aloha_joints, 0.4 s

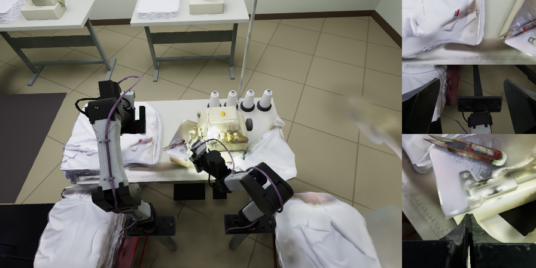R joints 37 83 18 49 -10 -2, 278 37 81, 65 71 -26, 73 -68 -2, 0. L joints 10 86 111 -86 5 9, 282 251 305, 49 0 -87, 0 -100 0, 87. Camera -195 -23 970, 57 1 -82, -2 -100 -2
[0.179, 1.503, 1.938, -1.506, 0.089, 0.154, 1.00, 0.648, 1.454, 0.322, 0.860, -0.173, -0.032, 0.00]

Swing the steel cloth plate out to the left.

[0.179, 1.503, 1.938, -1.506, 0.089, 0.154, 1.00, 0.676, 1.467, 0.392, 0.883, -0.191, -0.032, 0.00]
